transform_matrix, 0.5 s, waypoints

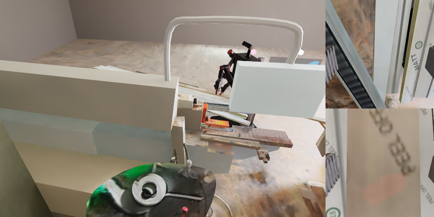R 241 -12 178, 25 -28 -93, -75 -66 -1, 70. L 398 183 317, 0 0 -100, -66 -75 0, 70. Camera 1347 2086 1412, -13 -83 -55, -99 16 0
right matrix: 0.612 -0.749 0.252 0.241 -0.697 -0.662 -0.276 -0.012 0.374 -0.007 -0.928 0.178; gripper: 0.070
left matrix: 0.748 -0.664 -0.001 0.398 -0.664 -0.748 -0.004 0.183 0.002 0.003 -1.000 0.317; gripper: 0.070

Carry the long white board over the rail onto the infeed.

right matrix: 0.619 -0.745 0.249 0.240 -0.692 -0.667 -0.274 -0.010 0.370 -0.002 -0.929 0.207
left matrix: 0.749 -0.663 -0.001 0.398 -0.663 -0.749 -0.003 0.184 0.002 0.003 -1.000 0.317
